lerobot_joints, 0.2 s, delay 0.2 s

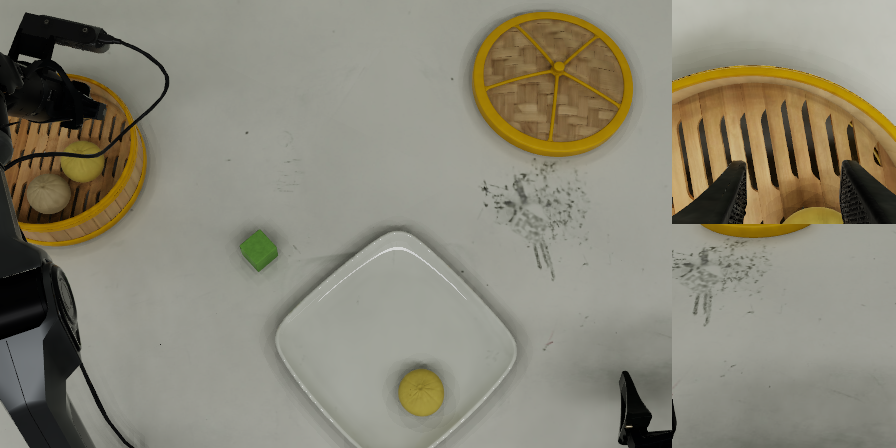R joints 2 1 1 1 27 -1, 165 -288 103, 90 6 -44, 7 -100 0, 100. L joints 16 126 -112 -17 62 39, 513 404 101, 37 -13 -92, -28 -96 3, 39. Camera 8 82 1013, 35 0 -94, -1 -100 0
{"right_j1.pos": 1.7, "right_j2.pos": 1.4, "right_j3.pos": 1.3, "right_j4.pos": 0.7, "right_j5.pos": 27.2, "right_j6.pos": -1.1, "right_grip.pos": 100, "left_j1.pos": 16.0, "left_j2.pos": 125.8, "left_j3.pos": -111.8, "left_j4.pos": -16.6, "left_j5.pos": 62.2, "left_j6.pos": 39.1, "left_grip.pos": 39}

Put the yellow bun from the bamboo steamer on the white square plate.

{"right_j1.pos": 1.7, "right_j2.pos": 1.4, "right_j3.pos": 1.3, "right_j4.pos": 0.7, "right_j5.pos": 27.2, "right_j6.pos": -1.1, "right_grip.pos": 100, "left_j1.pos": 17.4, "left_j2.pos": 121.9, "left_j3.pos": -105.7, "left_j4.pos": -17.0, "left_j5.pos": 62.5, "left_j6.pos": 43.9, "left_grip.pos": 71}
